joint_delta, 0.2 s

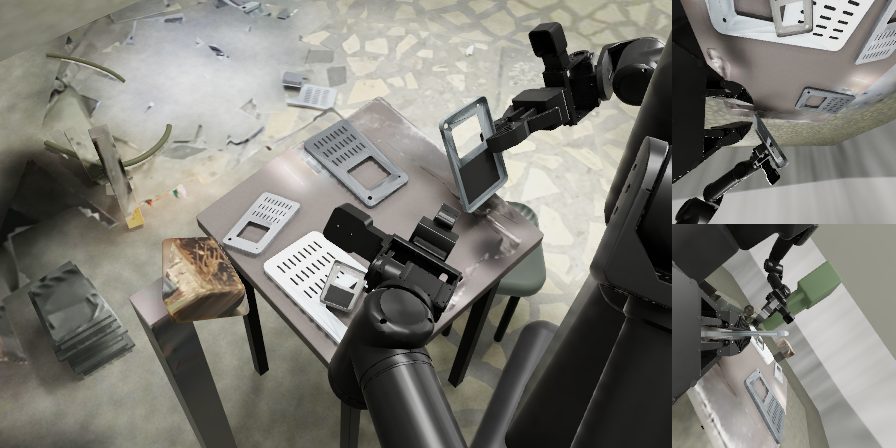R joints 34 -36 1 -104 -46 2 65, 256 -164 112, 35 94 -1, 79 -30 -54, 8. L joints -3 55 -34 -122 110 42 15, 258 19 102, 11 -84 -53, -16 -54 82, 31. Camera 108 599 873, 30 -52 -80, -87 -49 0

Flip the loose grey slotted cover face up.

R472564501578643264538492 L500500500500500500500499
